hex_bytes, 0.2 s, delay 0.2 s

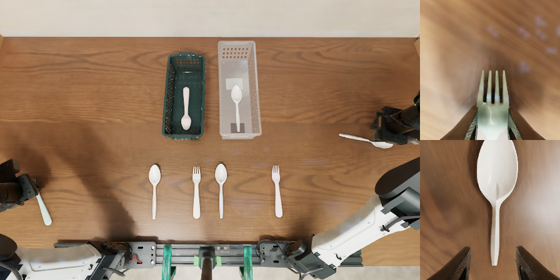R 519 689 210, 0 100 0, -23 0 -97, 39. L -559 736 39, -9 99 14, 85 0 52, 25. Camera 750, 0 96 27, 100 0 0

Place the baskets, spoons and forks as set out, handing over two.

7FE8028F97FA8028049288417DD75B81D83C805FFF
